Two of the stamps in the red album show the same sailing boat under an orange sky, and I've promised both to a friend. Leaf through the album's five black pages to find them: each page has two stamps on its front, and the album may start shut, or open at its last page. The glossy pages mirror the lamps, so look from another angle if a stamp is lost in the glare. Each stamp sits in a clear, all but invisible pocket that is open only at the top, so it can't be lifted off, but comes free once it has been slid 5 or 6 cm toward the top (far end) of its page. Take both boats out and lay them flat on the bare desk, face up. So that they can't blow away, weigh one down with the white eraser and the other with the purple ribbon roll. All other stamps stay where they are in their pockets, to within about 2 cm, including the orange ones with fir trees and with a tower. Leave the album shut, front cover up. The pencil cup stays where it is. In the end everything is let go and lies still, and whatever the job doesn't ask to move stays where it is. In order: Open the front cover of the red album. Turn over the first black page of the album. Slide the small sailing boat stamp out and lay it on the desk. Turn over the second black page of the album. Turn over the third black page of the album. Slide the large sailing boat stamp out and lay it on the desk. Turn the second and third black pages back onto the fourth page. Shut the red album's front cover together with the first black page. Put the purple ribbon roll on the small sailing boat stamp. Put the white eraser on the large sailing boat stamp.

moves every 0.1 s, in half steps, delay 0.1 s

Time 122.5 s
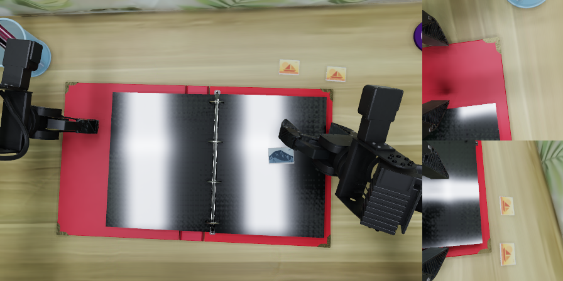C586 R538670275480587544597525495098e593610177 L422676273510599505598491484078e387591208

R498502528 L486514503492500508500e494472528
R499510512 L486508503496500506500
R498520502e486508497 L492506502
R496522498e486508495 L496506502
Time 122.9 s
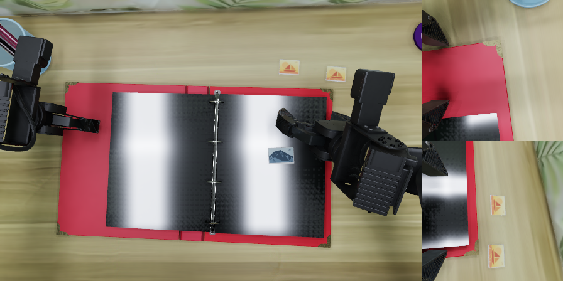C586 R537672278481587545597524496100e591611181 L421678273507600502598494484078e388589212

R496518496 L500504502e488482505
R500516496 L498504502e486478505
R498514496 L492502500
R496514496 L496504502
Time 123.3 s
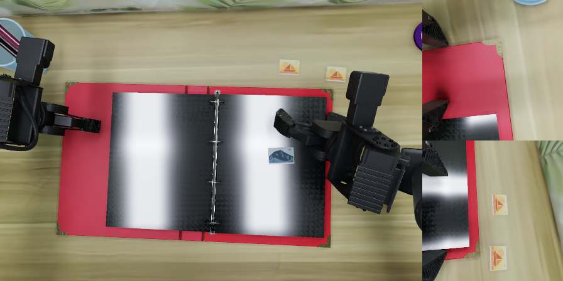C586 R537675278481587545597524496100e589612180 L421679273507600502598493484079e387587212

R494514496 L498504502
R494508496 L498504502e492488502
R496504496 L500506500e492486504
R498504498 L498504498
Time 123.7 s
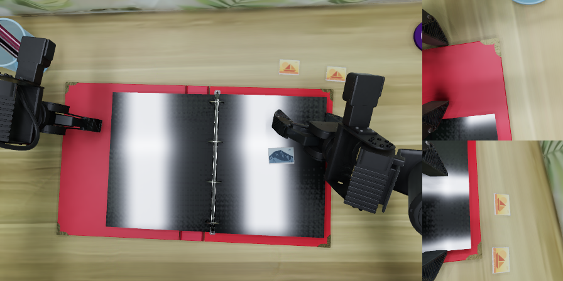C586 R537676278481587545597524496100e589612180 L422680274507600502598493484081e386586213

R498502498 L496504498
L496504498
L496504498
L496504498
L496504498
L496504498
L496504498
R496502500 L504502498
R492502500 L510500499
